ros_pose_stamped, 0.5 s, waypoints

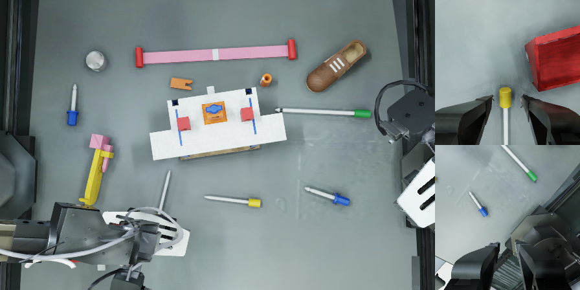R 11 -298 208, -2 -8 -100, 62 -78 5, 19. L -79 125 24, -4 2 -100, 23 97 1, 33. Camera 24 -4 714, 7 0 -100, 0 -100 -1
right_pose: {position: {x: 0.0108, y: -0.2977, z: 0.2084}, orientation: {x: 0.943, y: 0.330, z: -0.021, w: 0.035}}
right_gripper: {position: 0.0192}
left_pose: {position: {x: -0.0793, y: 0.1250, z: 0.0240}, orientation: {x: -0.114, y: -0.993, z: -0.007, w: 0.023}}
left_gripper: {position: 0.0328}

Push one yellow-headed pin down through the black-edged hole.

right_pose: {position: {x: 0.0141, y: -0.2972, z: 0.2034}, orientation: {x: 0.944, y: 0.326, z: -0.022, w: 0.049}}
right_gripper: {position: 0.0186}
left_pose: {position: {x: -0.0813, y: 0.1273, z: 0.0088}, orientation: {x: -0.113, y: -0.993, z: -0.010, w: 0.024}}
left_gripper: {position: 0.0340}
